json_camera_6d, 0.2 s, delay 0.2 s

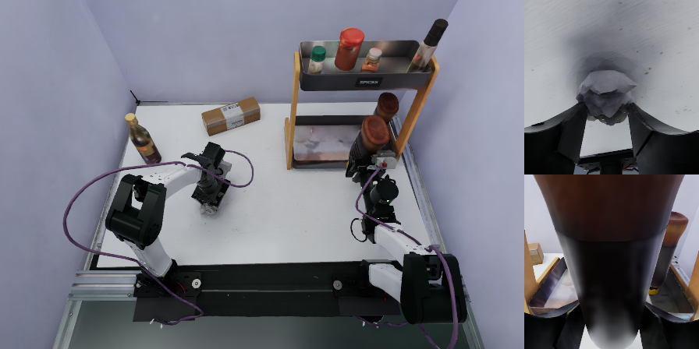R 313 -57 922, -3 -90 44, 100 -2 2, 54. L -181 103 1014, 6 38 92, 92 34 -20, 49. Camera 949, 0 -51 -86
{"right": {"position": [0.313, -0.057, 0.922], "rotation": [0.006, -0.442, -0.897, 1.000, -0.023, 0.018], "gripper": 0.054}, "left": {"position": [-0.181, 0.103, 1.014], "rotation": [0.386, -0.860, 0.333, 0.921, 0.337, -0.198], "gripper": 0.049}}

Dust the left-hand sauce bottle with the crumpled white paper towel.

{"right": {"position": [0.313, -0.061, 0.919], "rotation": [0.004, -0.434, -0.901, 1.000, -0.026, 0.016], "gripper": 0.015}, "left": {"position": [-0.180, 0.102, 1.014], "rotation": [0.390, -0.860, 0.329, 0.919, 0.340, -0.200], "gripper": 0.006}}
